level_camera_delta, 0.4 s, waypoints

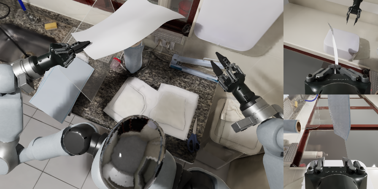R 249 571 374, -47 0 88, 0 -100 0, 50. L -183 545 420, 91 -13 40, 22 96 -19, 4. Camera 1076, 0 92 39, 100 0 0

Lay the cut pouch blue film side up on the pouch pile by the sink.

R501500500500500500501 L362486519462485462496
